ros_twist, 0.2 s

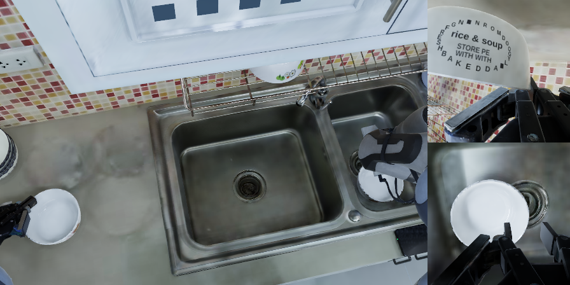R 464 -564 -27, 8 -4 -100, 100 -3 8, 41. L 492 426 105, 64 -64 -42, 62 75 -20, 7. Camera 141 18 1113, 38 -8 -92, -20 -98 0

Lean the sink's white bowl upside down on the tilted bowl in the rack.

right_twist: {linear: {x: 0.015, y: -0.041, z: -0.060}, angular: {x: 0.04, y: 0.21, z: -0.07}}
right_gripper: {position: 0.040}
left_twist: {linear: {x: 0.000, y: 0.000, z: 0.000}, angular: {x: 0.00, y: 0.00, z: 0.00}}
left_gripper: {position: 0.000}
